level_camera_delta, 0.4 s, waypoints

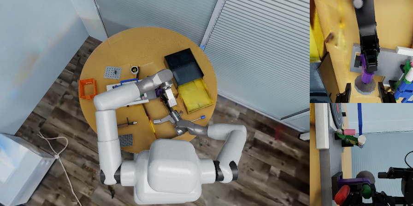R 41 1134 428, -50 -2 86, 4 -100 1, 17. L 45 1090 463, -6 98 21, -92 3 -38, 54. Camera 1227, 0 95 31, 100 0 0

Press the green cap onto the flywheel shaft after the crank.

R500498500505499476483 L493496507493467490492
